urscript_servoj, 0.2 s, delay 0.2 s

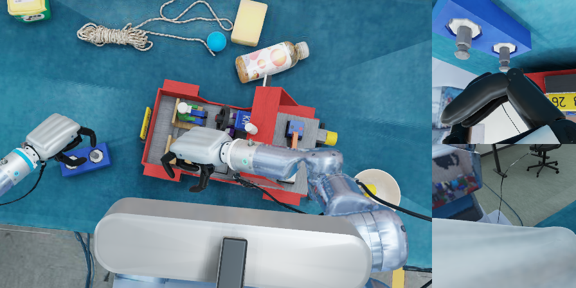R joints 118 -74 -36 -89 -86 52 74, 292 79 219, -83 37 -42, 48 86 -18, 40, tips -33 97 116, -52 127 135, -53 87 95, -55 85 65, -70 83 53. L joints -2 -91 -68 -61 24 -42 87, 345 318 73, -30 -70 -65, 92 -39 0, 29, tips 22 99 117, 44 119 138, 38 76 82, 48 74 63, 62 70 51. Camera 222 6 1112, 17 2 -99, 12 -99 0
servoj([2.0592, -1.2884, -0.6304, -1.5618, -1.4973, 0.9028, 1.2974]) # right
rq_move(146) # right
set_thumb([-0.033, 0.097, 0.116]) # right
set_index([-0.052, 0.127, 0.135]) # right
set_middle([-0.053, 0.087, 0.095]) # right
set_ring([-0.055, 0.085, 0.065]) # right
set_little([-0.070, 0.083, 0.053]) # right
servoj([-0.0335, -1.5803, -1.1927, -1.0607, 0.4185, -0.7407, 1.5269]) # left
rq_move(177) # left
set_thumb([0.022, 0.099, 0.117]) # left
set_index([0.044, 0.119, 0.138]) # left
set_middle([0.038, 0.076, 0.082]) # left
set_ring([0.048, 0.074, 0.063]) # left
set_little([0.062, 0.070, 0.051]) # left

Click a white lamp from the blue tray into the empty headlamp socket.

servoj([2.0617, -1.2885, -0.6302, -1.5618, -1.4950, 0.9006, 1.2994]) # right
rq_move(128) # right
set_thumb([-0.033, 0.097, 0.115]) # right
set_index([-0.052, 0.126, 0.135]) # right
servoj([-0.0424, -1.6175, -1.1916, -1.0225, 0.4217, -0.7478, 1.5588]) # left
rq_move(185) # left
